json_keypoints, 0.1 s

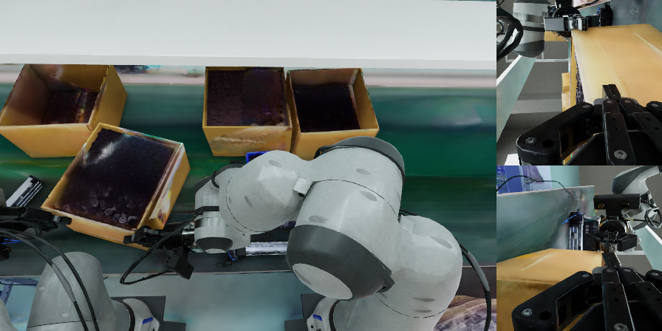R 208 294 145, -1 99 -16, 7 16 98, 0. L 265 481 143, 3 -99 -11, -2 11 -99, 1. Camera -8 -11 942, 50 -4 -87, -2 -100 3
{"right": {"points": [209.6, 175.2, 164.6, 207.7, 292.0, 135.1, 209.1, 295.2, 154.8]}, "left": {"points": [261.9, 599.7, 157.0, 264.7, 481.7, 133.1, 265.1, 479.4, 153.6]}}

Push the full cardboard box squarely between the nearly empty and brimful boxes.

{"right": {"points": [230.5, 171.3, 166.7, 234.1, 288.2, 138.1, 235.5, 291.3, 158.1]}, "left": {"points": [275.5, 596.2, 161.7, 281.7, 478.1, 139.2, 281.9, 476.0, 159.1]}}
